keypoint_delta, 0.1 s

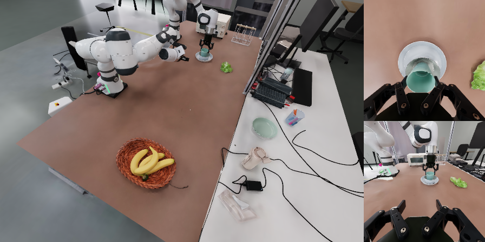R 50 711 1217, 43 46 78, 88 -1 -48, 89. L 281 796 1495, -9 99 -14, 88 1 -48, 78. Camera 875, 4 80 59, 100 -5 0

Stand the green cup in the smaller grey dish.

R500500500504499498496500502 L500505498512500495492501506
